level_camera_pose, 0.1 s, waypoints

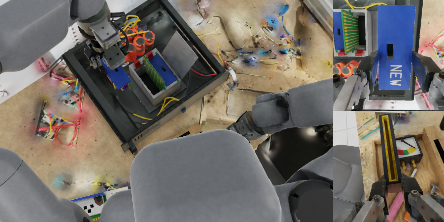R 82 1212 191, -62 71 -35, -50 -1 87, 20. L -142 1010 418, 10 98 -14, -81 0 -59, 41. Camera 1293, 0 96 28, 100 0 0
R520803298438571465450499587020 L464753354510598486419500441041

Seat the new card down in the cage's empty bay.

R521805295439570464449500586000 L464753354510598486419500441000
